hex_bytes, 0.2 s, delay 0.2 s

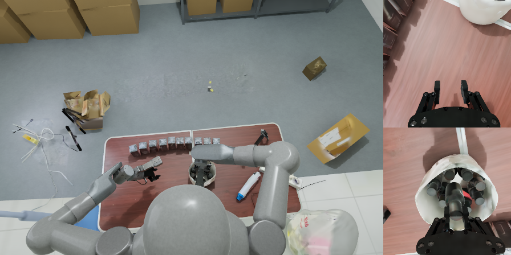R 34 1208 303, 3 100 -2, -99 3 13, 20. L -225 1214 289, 44 87 24, 48 0 -88, 34. Camera 1369, -2 90 43, 100 2 0

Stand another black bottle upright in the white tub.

7FA7EE8B3800800800CC9800800800800800800811
